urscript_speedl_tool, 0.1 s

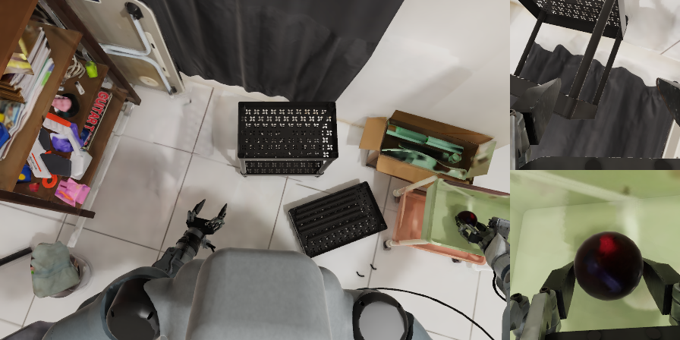R 644 1121 92, 2 81 59, 98 11 -19, 57. L -130 1183 152, 38 50 78, -91 35 22, 80. Camera 1445, 0 98 22, 100 0 0

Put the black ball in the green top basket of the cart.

speedl(in_tool([-0.015, -0.010, 0.000, 0.04, -0.05, 0.02]), a=5) # right
rq_move(212) # right
speedl(in_tool([0.000, 0.000, 0.000, 0.00, 0.00, 0.00]), a=5) # left
rq_move(54) # left
